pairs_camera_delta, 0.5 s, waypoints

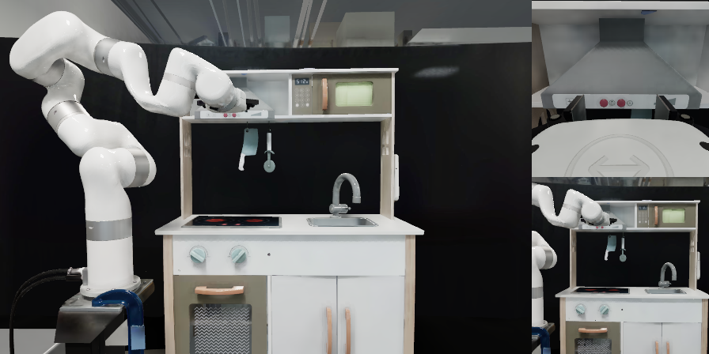R -101 -206 1009, 3 -4 100, 100 -1 -3, 81. Camera 450, -1 -100 -4

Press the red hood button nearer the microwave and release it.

position x=+0 y=-7 z=-11 grip=+7
